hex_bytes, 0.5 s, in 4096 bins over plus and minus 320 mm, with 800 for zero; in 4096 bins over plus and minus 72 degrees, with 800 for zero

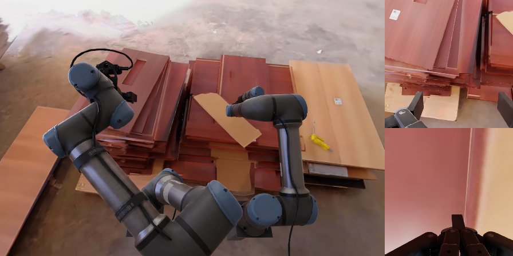R 310 1243 991, -28 88 38, -84 -3 -55, 0. L -289 675 559, 0 89 46, 100 1 -1, 87. Camera 1285, 0 84 54, 100 0 0

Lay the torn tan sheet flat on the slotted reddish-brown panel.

7AC7E06E3801801800FFF800800800800800800000
